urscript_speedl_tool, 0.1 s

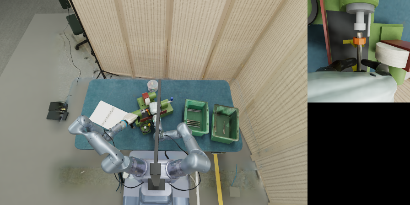R -36 1289 649, -14 94 31, -38 -34 86, 9, tips 1 107 99, -20 120 129, -26 79 87, -42 75 79, -59 69 78. L -155 1238 487, 36 91 -19, 54 -3 84, 44, tips 4 86 123, 21 126 146, 30 69 105, 44 68 91, 58 62 77. Camera 1407, -2 88 48, 100 2 0

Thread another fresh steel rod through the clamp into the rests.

speedl(in_tool([0.000, 0.005, -0.001, 0.00, 0.00, 0.00]), a=5) # right
rq_move(185) # right
set_thumb([0.000, 0.000, 0.000]) # right
set_index([0.000, 0.000, 0.000]) # right
set_middle([0.000, 0.000, 0.000]) # right
set_ring([0.000, 0.000, 0.000]) # right
set_little([0.000, 0.000, 0.000]) # right
speedl(in_tool([0.000, 0.000, 0.000, 0.00, 0.00, 0.00]), a=5) # left
rq_move(128) # left
set_thumb([0.000, 0.000, 0.000]) # left
set_index([0.000, 0.000, 0.000]) # left
set_middle([0.000, 0.000, 0.000]) # left
set_ring([0.000, 0.000, 0.000]) # left
set_little([0.000, 0.000, 0.000]) # left
